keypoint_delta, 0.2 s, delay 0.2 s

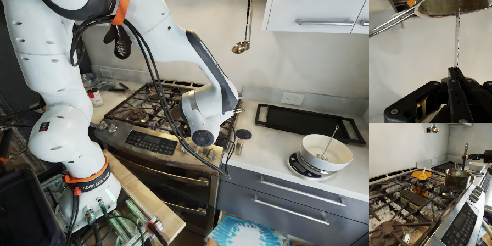R 124 422 738, 23 16 96, -95 -20 26, 3. Camera 661, -2 60 80, 100 3 0

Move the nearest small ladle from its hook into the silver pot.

R513508502502494500510497498
